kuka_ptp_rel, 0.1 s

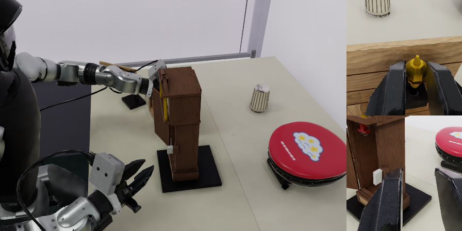R joints 17 -84 -2 -24 76 -19 19, 287 -159 220, 76 65 1, 65 -76 0, 21. L joints -38 54 -28 2 -69 18 25, 421 202 133, 95 -6 -29, -4 -100 7, 13. Camera 280 -577 679, 12 77 -63, 99 -16 -1

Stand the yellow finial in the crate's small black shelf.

R: GRIP(21.2)
L: PTP_REL {A1 0.18, A2 -0.39, A3 -0.22, A4 0.50, A5 0.46, A6 -0.49, A7 -0.30}
L: GRIP(10.2)
